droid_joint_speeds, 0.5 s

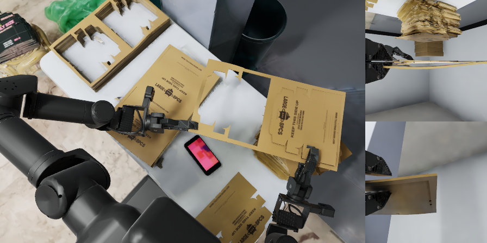R joints 1 -10 -4 -92 -100 30 28, 548 -166 261, 81 42 41, 36 19 -91, 25. L joints 53 83 8 -127 137 7 -35, 350 161 251, 61 -79 0, 0 0 100, 3. Camera 152 38 1095, 20 19 -96, 69 -73 0

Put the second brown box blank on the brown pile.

[0.09, -0.20, 0.08, -0.06, -0.18, -0.12, 0.04, 0.77, 0.00, -0.02, 0.02, 0.00, 0.00, 0.02, 0.02, 1.00]
